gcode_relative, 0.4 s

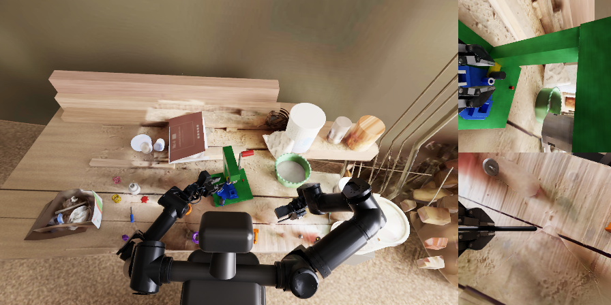R 341 -345 31, -1 2 -100, 92 39 -1, 8. L 489 43 96, 57 -70 -43, -78 -63 0, 32. Camera -110 -7 1276, 56 0 -83, 4 -100 2

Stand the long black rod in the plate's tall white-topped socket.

T1 G91 G1 X20.1 Y27.2 Z24.8 A7.2 B0.8 C-2.1 S0.0
T2 G91 G1 X-38.7 Y30.7 Z20.6 A-0.1 B-0.1 C9.2 S32.9
